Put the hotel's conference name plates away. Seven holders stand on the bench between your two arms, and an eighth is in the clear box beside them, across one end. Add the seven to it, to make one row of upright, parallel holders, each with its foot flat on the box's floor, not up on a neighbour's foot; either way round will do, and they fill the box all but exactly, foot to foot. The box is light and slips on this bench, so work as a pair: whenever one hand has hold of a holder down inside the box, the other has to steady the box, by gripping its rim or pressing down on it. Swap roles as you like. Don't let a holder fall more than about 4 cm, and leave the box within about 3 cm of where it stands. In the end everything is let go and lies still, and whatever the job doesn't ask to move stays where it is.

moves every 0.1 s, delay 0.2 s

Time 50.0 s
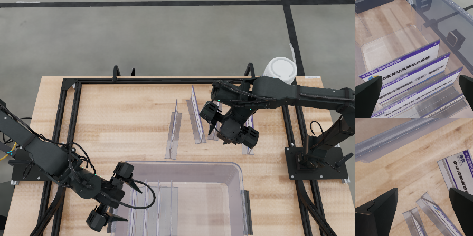C563 R531708337462590478415476548051 L470707283572564473458510410079

R496501517506490495500 L489499501496488497500
R495502519507488494500 L483500501495485496500
R493503525509485493500 L479505503494481495500
R494504526509484492500 L479509503494481495500
R492508529508487493500 L486510502496487496500
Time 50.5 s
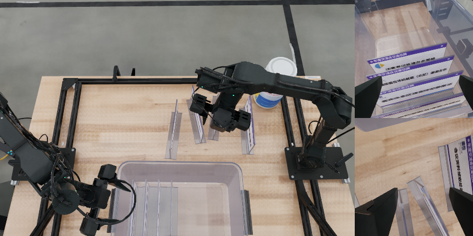C563 R528709348476595482405481526051 L464707283581557488481506402079

R491513532507489495500 L493508500498493497500
R490516533506490496500 L496508501499495498500
R494510521504493497500 L497505500499496499500
R495510518504493497500 L499505500
R494513518505493496500 L501505500
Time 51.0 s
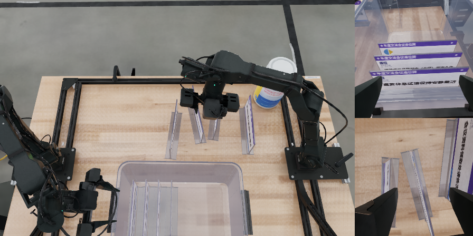C563 R524715363488599490401488504051 L458711284586552500499503400079

R495514520505492496500 L501505500
R496512516504493497500 L501504500
R496509512503495498500 L500505500
R498508510503496498500 L500505500
R498506508502496498500 L500505500
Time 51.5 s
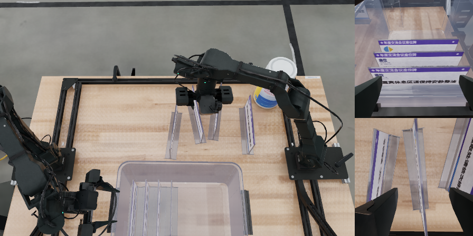C563 R521721371494600495401494491051 L458713284586551501500501400079

R498504507502496499500 L500505500
R498504506502497499500 L500506501
R499504505 L499506501
R499503505501498499500 L499506501
R499503504501498499500 L499507500
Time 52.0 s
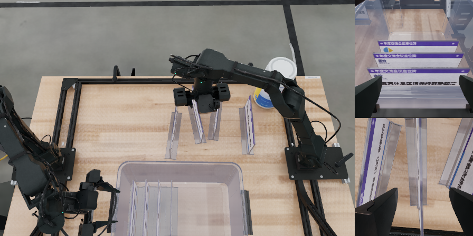C563 R520724374497600498401497485051 L458713284587549501501500400079

R499503504501498499500 L499507501
R499502503 L499506500
R500501502 L499505500
L499505501
L499505500
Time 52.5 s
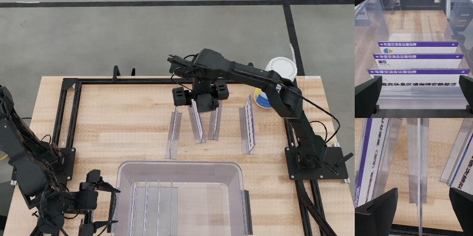C563 R520725376498600499401498483051 L458713284587549501501500400079

L499505500
L499505501
L499505500
L499505500
L499505501
L499505501
L499506500
L499505500
L499505501
L499504500
L499505501
L499505501
R500508501501500499481 L499505500
R499516502501500499481 L499505500
R500522503500500499488 L499505501
R500523503 L499505501
R500520501 L499505500
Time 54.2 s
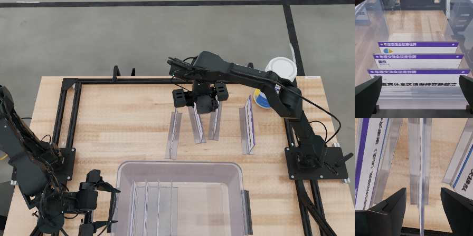C563 R520729376499600500402499483033 L458713284587549501501500400079

R500515500 L499506501
R500508500500500500468 L499506500
R500503500500500500468 L499505500
R500500500500500500480 L499504500
L499505501
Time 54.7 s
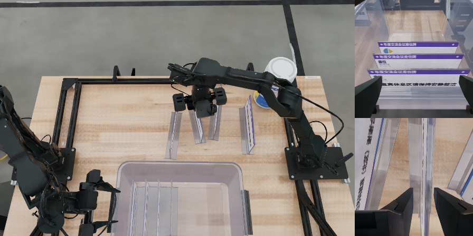C563 R520736377499600500401499483012 L458713284587549501501500400079

L499504500
L499505501
R500491500 L499505501
R500481500 L499505501
R501466499500500503497 L499505500
R504459497500500505497 L499505501
R507452489501500508497 L499505500
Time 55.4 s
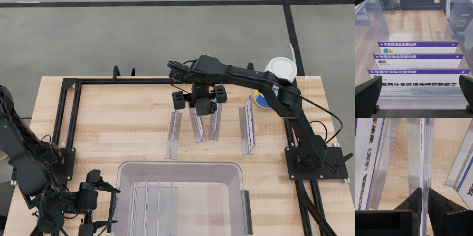C563 R520731377499600500401499483004 L458713284587549501501500400079

R510449482502501510497 L499505500
R512448477501501513497 L499505500
R514449477501501514497 L499504501
R515450478501501514497 L499504501
R515450477500501515497 L499505501
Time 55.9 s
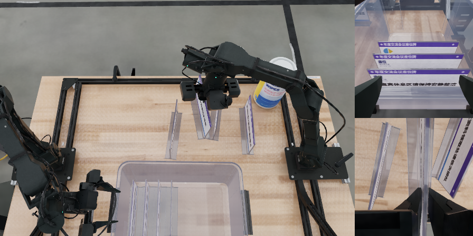C563 R524707370483598501403483484004 L458713284587549501501500400079

R513456480500501513497 L499505500
R511463483500500511497 L499505500
R505480491500500506497 L499505501
R502492497 L499504501
L499505500
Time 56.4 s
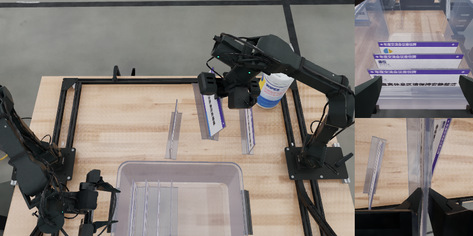C563 R530685360462592502409463484004 L458713284587549501501500400079

L499505500
L499505501
L499505501
L499505501
L499505500
R499501487 L499505500
R499501475500502500497 L499506501
R499502466 L499504501
R500501464499502500497 L499505501
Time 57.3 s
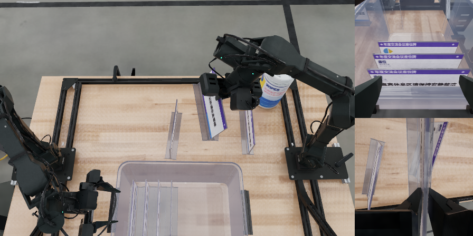C563 R531685357461592502409462484004 L458713284587549501501500400079

R500501463499502500497 L499505500
R501501478 L499505501
R501500478499502500497 L499505500
R502500472499502500497 L499505500
R502500462498502501497 L499505500
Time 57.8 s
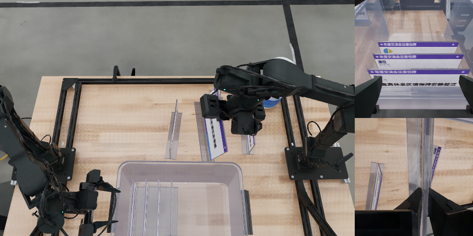C563 R531685341461592503408462488004 L458713284587549501501500400079

R502500477 L499504500
R501499478498501500497 L499505501
R501499471498501500497 L499505501
R501499462497501500497 L499505501
R501500477 L499505501
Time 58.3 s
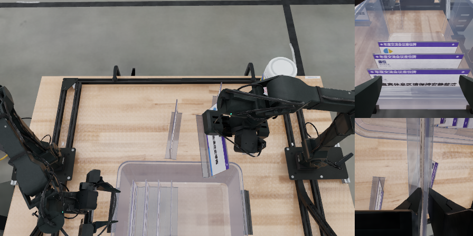C563 R532684327461592502408461490004 L458713284587549501501500400079

R499499478498501501497 L499505500
R499499471497501502497 L499505501
R499500462496501503497 L499505501
R498501477497502502497 L499505500
R498501478498501500497 L499505500
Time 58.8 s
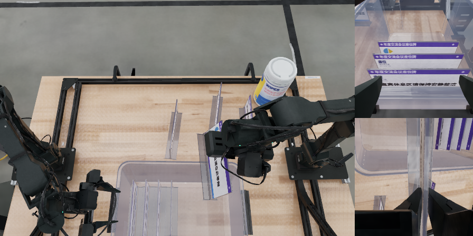C563 R532684312459591498409459494004 L458713284587549501501500400079

R498500471498502498497 L499505500
R498499462497501499497 L499504501
R499500477 L499504501
R497506479499501498497 L499505500
R495511473498502495497 L499505500
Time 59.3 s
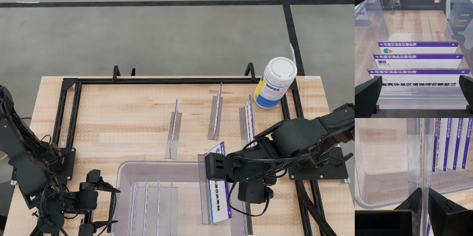C563 R531684297459591495409459498004 L458713284587549501501500400079

R495514467498502494497 L499505500
R494523478499501493497 L499505500
R494531488501500492497 L499504500
R493537493501500490497 L499504500
R492536495501500490497 L499505501
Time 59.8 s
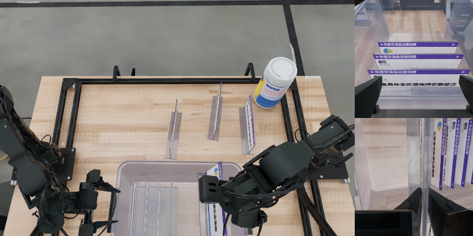C563 R529692286467594494406467501004 L458713284587549501501500400079

R492537497502500490497 L499505501
R492537499502500490497 L499505501
R495523499501500493497 L499505501
R496523499501500494497 L499505501
R494529499501500493497 L499505500
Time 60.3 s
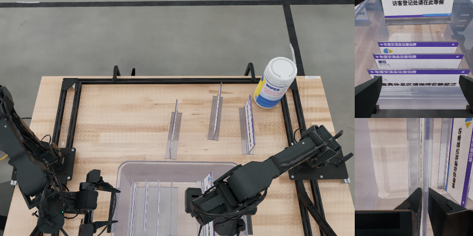C563 R526710284483599497401483500004 L458713284587549501501500400079

R494537500502500491497 L499505500
R496523500501500494497 L499505500
R497519499501500496497 L499504501
R496519499501500497497 L499504501
R496522500501500496497 L499505500
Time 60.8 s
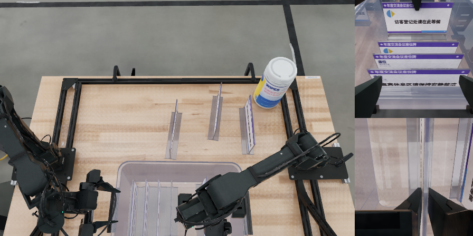C563 R524723283494600500400494500004 L458713284587549501501500400079

R497518500500500496497 L499505500
R498510500 L499505500
R500508499 L499505500
R500508500 L499505501
R500508500 L499505501
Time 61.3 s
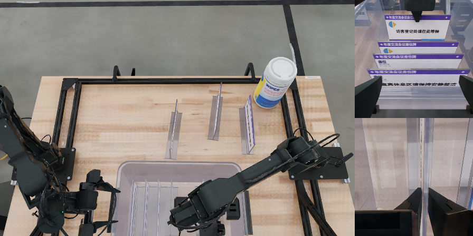C563 R522731283499600500400499500004 L458713284587549501501500400079

R500507500 L499505501
R501505500 L499505501
R501505500 L499505501
R500504500 L499505500
R500505501 L499505500
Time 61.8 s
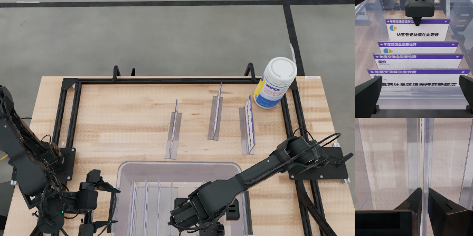C563 R522734283499600500400499500004 L458713284587549501501500400079

R500506501 L499505500
R501504500 L499504501
L499504501
L499505500
L499506500
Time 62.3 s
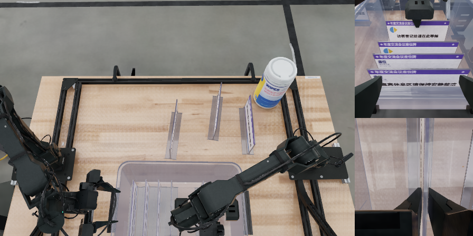C563 R522736283499600500400499500004 L458713284587549501501500400079

L499505501
L499504500
L499505500
L499505500
L499504501
R500500501501500500517 L499504501
R500498501501500500517 L499505500
R500486500500500501513 L499505500
R499474501 L499505500
R499464510498501503500 L499505501
R500460519497501503500 L499505501
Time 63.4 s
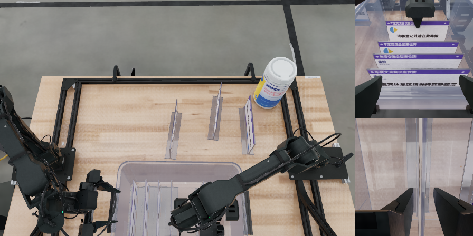C563 R522733283498600500400498500019 L458713284587549501501500400079

R502460532497501504531 L499505500
R504460539496501504531 L499505501
R505472539495502504519 L499505501
R506481536495502503500 L499505500
R508487533495501502500 L499505501
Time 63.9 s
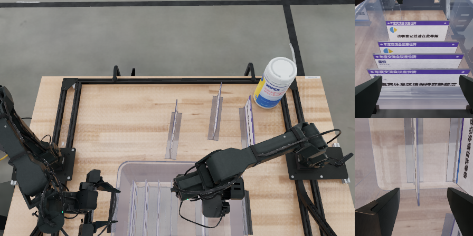C563 R523714296493600495400493502048 L458713284587549501501500400079

R505490521497501501500 L499505500
R505493523498501501500 L499505500
R507493528497501501500 L499505501
R508493536496501501500 L499504501
R505495523 L499505501
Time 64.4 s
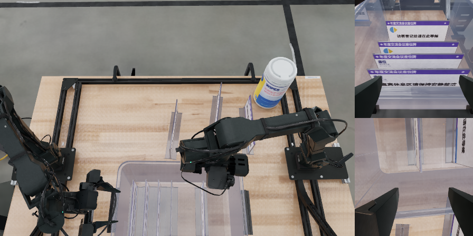C563 R525709311491599488401491506049 L458713284587549501501500400079

R506498523498501500500 L499505500
R507501529497501500500 L499505501
R508501536496502501500 L499505500
R505500522 L499505500
R505502522498501501500 L499505500
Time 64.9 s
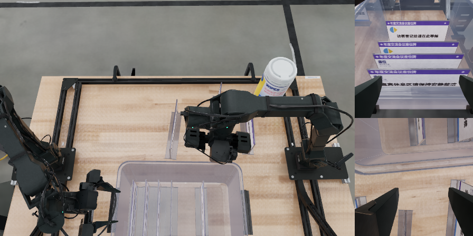C563 R528708326490598483401491508049 L458713284587549501501500400079

R507504528497501501500 L499504501
R508506537496501500500 L499504501
R505503523 L499505500
R505503522498501501500 L499505500
R507504528498501501500 L499505500
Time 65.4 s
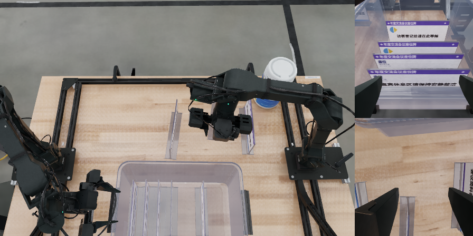C563 R531710340489597478401491510049 L458713284587549501501500400079

R508506536497502501500 L499505500
R506504523 L499505500
R505505522498501501500 L499504500
R506508528 L499504501
R508510536497501501500 L499505501
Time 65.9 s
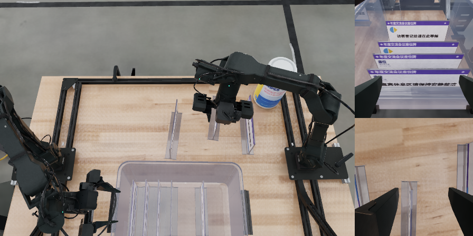C563 R534712353487596474401490513049 L458713284587549501501500400079

R505506523 L499505501
R505507521 L499505501
R505511525 L499505501
R507514529499501499500 L499505500
R505510521 L499505500
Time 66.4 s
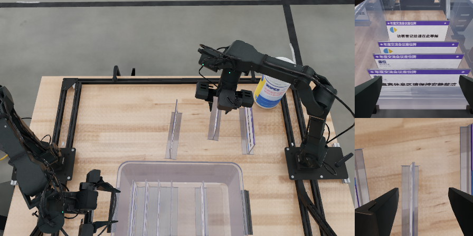C563 R536717366486595471402490514049 L458713284587549501501500400079

R504507516 L499505500
R503506515 L499505501
R502506513499500500500 L499504501
R502505510 L499505500
R502503508 L499505500
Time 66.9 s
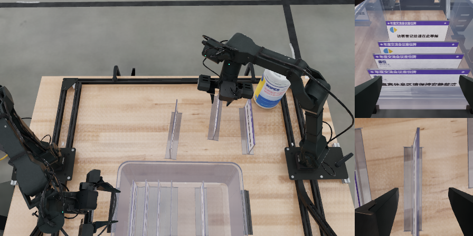C563 R539722376487594470402491515049 L458713284587549501501500400079

R501502507 L499505501
R501501506 L499505500
R501502505 L499505500
R501501505 L499505500
R501501505 L499504501
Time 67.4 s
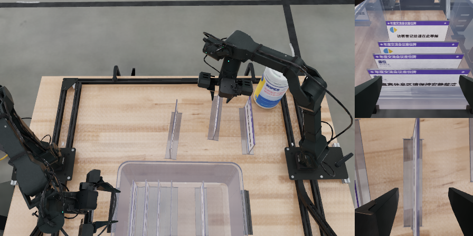C563 R539724379486594469402491515049 L458713284587549501501500400079

R501501504 L499505501
R501500502 L499505500
L499505500
L499504500
L499504500
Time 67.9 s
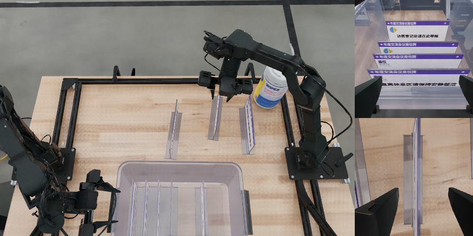C563 R540724381486594469402491515049 L458713284587549501501500400079

L499505501
L499505501
L499505501
L499505500
L499505501
L499505501
R500509499499500497483 L499505500
R500518497497500495483 L499505501
R500523496497500494489 L499505500
R500522497497501494500 L499505500
R500519497499501497500 L499505501
R501516498 L499504501
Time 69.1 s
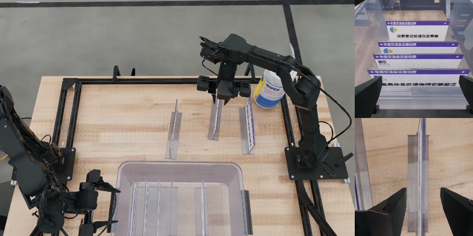C563 R540731380492594466401497515033 L458713284587549501501500400079

R501509499500500500467 L499505500
R500503500500499500467 L499506500
R500500499499500499480 L499505501
L499504500
L499505501
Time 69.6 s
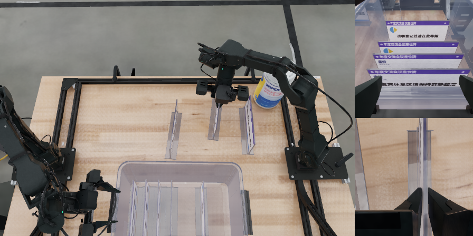C563 R540736380493594466401499516003 L458713284587549501501500400079

L499505500
R501490500 L499505501
R500480500 L499505500
R502466497502500506497 L499505501
R504458493504500511497 L499505500
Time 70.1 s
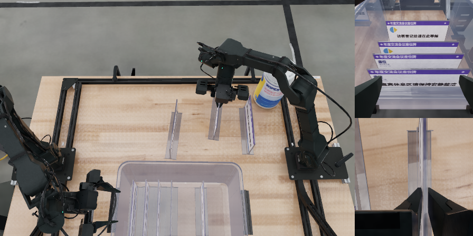C563 R540734380494594466401500516004 L458713284587549501501500400079

R497452484505499514497 L499505501
R489451477505499515497 L499505501
R484450472504499515497 L499505501
R484449472503500514497 L499505501
R483449474503499515497 L499505501
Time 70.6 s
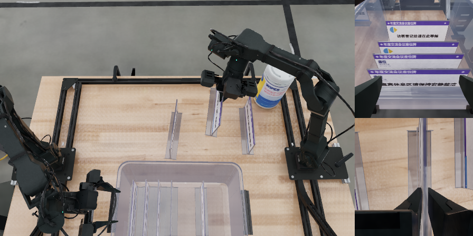C563 R538712373476593471403479514004 L458713284587549501501500400079

R483449474502499515497 L499505500
R485456477501499512497 L499505500
R487462481501500511497 L499505500
R493479489501500506497 L499504501
R497493496 L499504500
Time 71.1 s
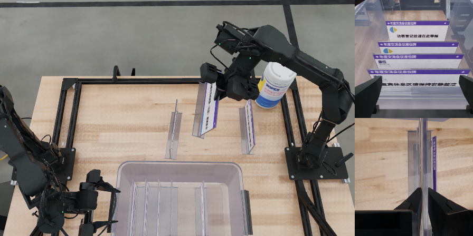C563 R530689360455586474411457512004 L458713284587549501501500400079

L499505500
L499505501
L499504501
L499505500
L499505500
L499505501
L499505500
R498500488500499499497 L499505501
R496500475500499498497 L499505500
R494500465500498497497 L499505501
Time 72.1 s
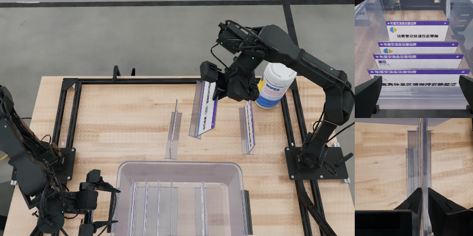C563 R528685358452584475412454512004 L458713284587549501501500400079

R494500464499499497497 L499505501
R494500464499499498497 L499505500
R496500478 L499505501
R497500478499499498497 L499505501
R497499470499498498497 L499505500
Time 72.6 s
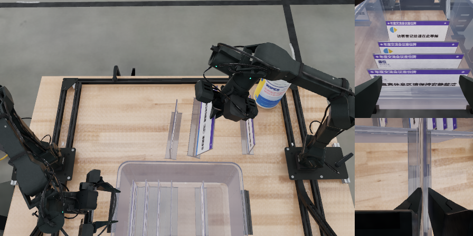C563 R526685342456586474410457510004 L458713284587549501501500400079

R496498462499497497497 L499505500
R497499477 L499505500
R497498477499499498497 L499504501
R496498470498498498497 L499505501
R495497462497497497497 L499505500
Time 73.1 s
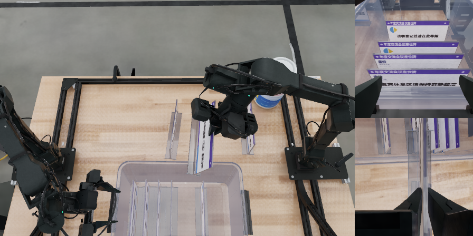C563 R524685329460587472408461507004 L458713284587549501501500400079

R497499477498499498497 L499505501
R497500477499499500497 L499504500
R495500471498498501497 L499505500
R493499462497497501497 L499505501
R495500477 L499504500
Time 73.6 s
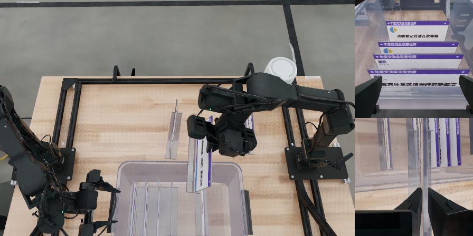C563 R522684315463587468407463505004 L458713284587549501501500400079

R496500477499499500497 L499505500
R494500472499498500497 L499505501
R494499463498497499497 L499504501
R496500477 L499505501
R495505478499499498497 L499506500
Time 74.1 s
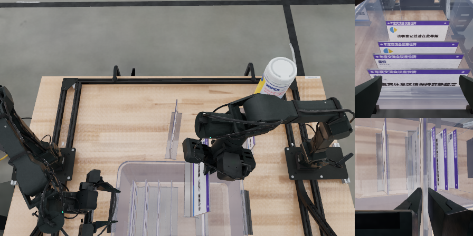C563 R519684299464586464407462503004 L458713284587549501501500400079

R493511473499498497497 L499505500
R492514467499498496497 L499505500
R493523478499499494497 L499505501
R492532489500500493497 L499504500
R492536494501500491497 L499505501
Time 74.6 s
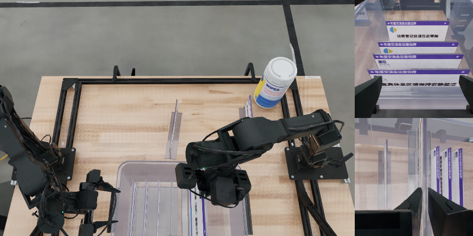C563 R517689286470587461405467501004 L458713284587549501501500400079

R495522495501500495497 L499505501
R496521497501500495497 L499505501
R495529499501500493497 L499505500
R493537500502500490497 L499505501
R496524500501500493497 L499505501
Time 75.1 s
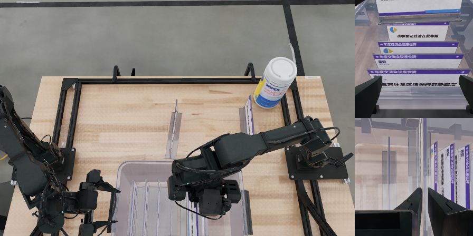C563 R514703283479590463402478500004 L458713284587549501501500400079

R496523499501500495497 L499505500
R495529498501500494497 L499506501
R494537499501500492497 L499505500
R497524499501500494497 L499505500
R496522499501500495497 L499505500
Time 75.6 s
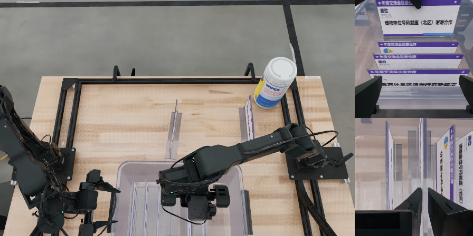C563 R511718283491593465400491500004 L458713284587549501501500400079

R495529499501500495497 L499504501
R497528500501500495497 L499504501
R499519500 L499505501
R500514500 L499505500
R501514500 L499505500
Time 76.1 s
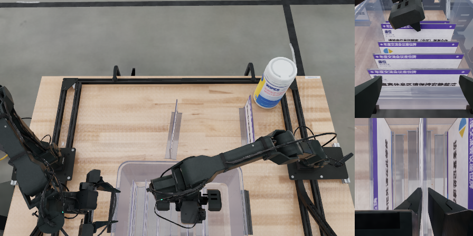C563 R509731282499594467400499500004 L458713284587549501501500400079

R501510500 L499506500
R505506499 L499505501
R508504499 L499504501
R514503500 L499505500
R518503500 L499505500
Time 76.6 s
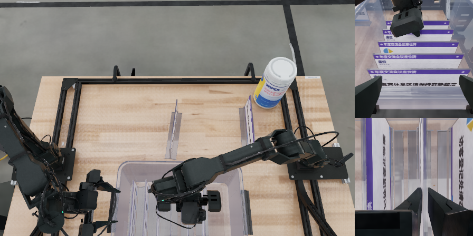C563 R510735282498594466400498500004 L458713284587549501501500400079

R519503500 L499505500
R517503500 L499505501
R514502499 L499504500
R508502500 L499505501
R507503500 L499505501
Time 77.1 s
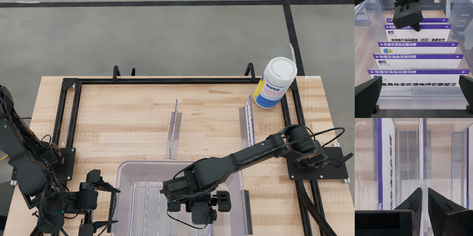C563 R517735282497594466400497500004 L458713284587549501501500400079

R507502500 L499505500
R507502500 L499505500
R507502500 L499505501
R507503500 L499505501
R507503501 L499505501
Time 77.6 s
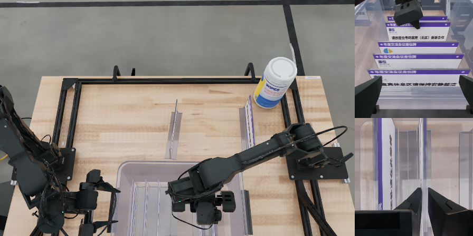C563 R520735282498594466400498500004 L458713284587549501501500400079

R507502500 L499505500
R505502500 L499505500
R502502501 L499505501
R501502500 L499504500
R502502500 L499506501
